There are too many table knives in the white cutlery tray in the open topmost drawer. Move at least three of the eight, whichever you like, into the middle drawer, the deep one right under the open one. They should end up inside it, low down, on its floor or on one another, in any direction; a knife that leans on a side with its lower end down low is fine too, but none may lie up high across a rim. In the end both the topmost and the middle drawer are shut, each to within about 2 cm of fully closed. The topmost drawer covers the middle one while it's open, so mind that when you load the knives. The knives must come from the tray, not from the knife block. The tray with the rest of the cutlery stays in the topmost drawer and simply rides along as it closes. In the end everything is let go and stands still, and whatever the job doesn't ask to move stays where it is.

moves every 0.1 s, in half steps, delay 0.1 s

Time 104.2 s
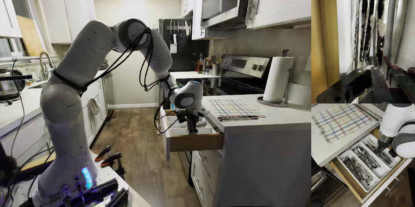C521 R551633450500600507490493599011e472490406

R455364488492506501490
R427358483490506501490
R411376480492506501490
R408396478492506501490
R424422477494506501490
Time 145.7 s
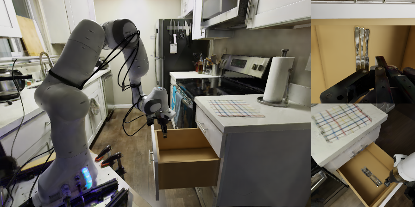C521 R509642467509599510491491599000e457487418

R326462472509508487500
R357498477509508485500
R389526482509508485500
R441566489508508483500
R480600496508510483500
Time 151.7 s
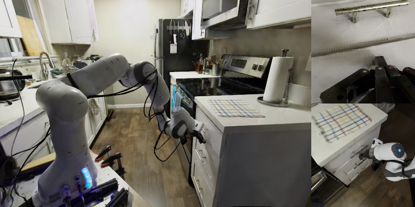C521 R580656469559578521493480598000e476530427

R386452494499500514540
R354444489498500520540
R335440485496498522540
R343446480496498522540
R358452473496500520540
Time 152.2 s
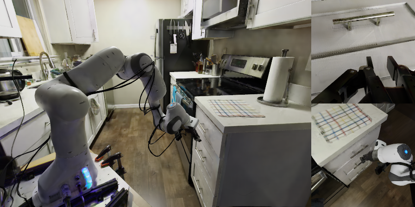C521 R569650472555581522492479597032e472520427

R382464469497500516540
R402474469497500514540
R422482471497500512534
R436488476497500508525
R446492479497500508516
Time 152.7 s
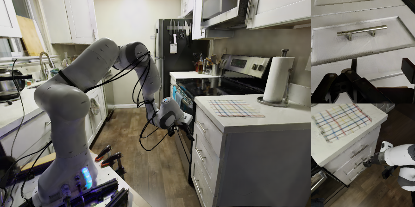C521 R558645470550584522493479598075e468510427

R449494483497500506508
R451494486497500506500
R451494486497500506500
R455494486497500506500
R462500480497502506500
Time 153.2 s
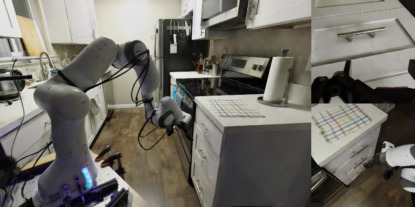C521 R555644470550584522492479598088e467508426

R474506478498502504500
R486510479
R495510486
R503508494
R506506501
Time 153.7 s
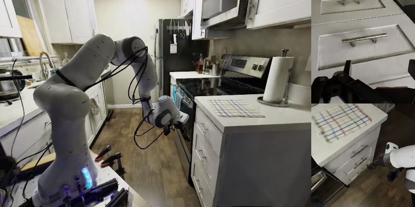C521 R550644467548585521493480598088e466505426

R508504505
R508504505
R508504505
R506504505
R506504505
R506504505
R506506503
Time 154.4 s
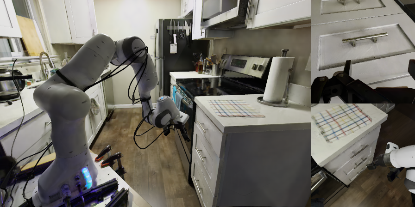C521 R551643468548585521494480598088e466505426

R504506500
R504504500
R502502500
hold
hold
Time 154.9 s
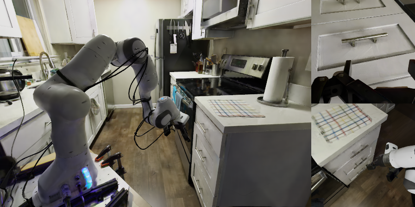C521 R551644468548585521493480598088e466506426

hold
hold
hold
hold
hold
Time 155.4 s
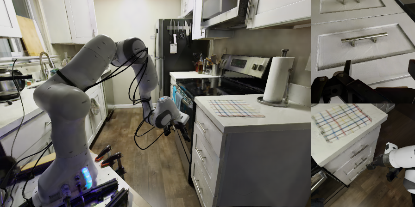C521 R551644468548585521493480598088e466506426

hold
hold
hold
hold
hold
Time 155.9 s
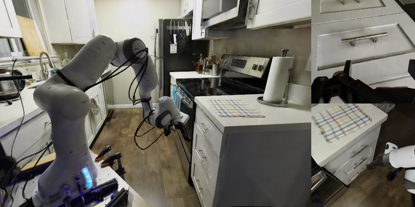C521 R551644468548585521493480598088e466506426

hold
hold
hold
hold
hold
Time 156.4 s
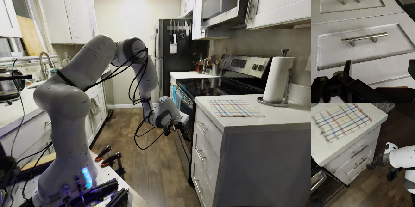C521 R551644468548585521493480598088e466506426

done
